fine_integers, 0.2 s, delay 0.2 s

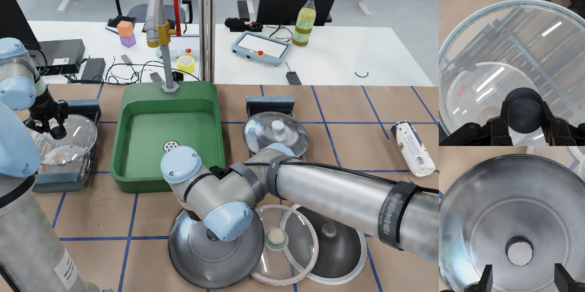R 301 -6 120, 1 -18 -98, -75 -65 11, 66. L 633 501 131, -1 1 -100, 77 -64 -1, 33. Camera -11 -5 869, 62 -4 -79, -2 -100 3
30142,-643,11996,27111,-12340,1310,6551,63286,50124,13115,-28305,-13305,73,3252

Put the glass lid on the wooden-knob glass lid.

30151,-636,12026,27111,-12340,1310,6586,63236,50146,12608,-28270,-13319,123,15
